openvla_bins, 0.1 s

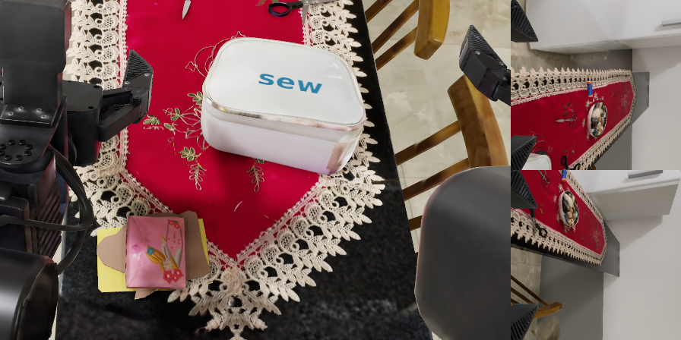R 270 -158 754, -27 -70 65, 95 -10 29, 103. L -175 -119 683, -5 -58 81, 99 9 12, 103. Camera 697, 18 -52 -84

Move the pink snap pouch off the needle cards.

128 128 128 128 128 128 255 130 132 130 122 128 127 255
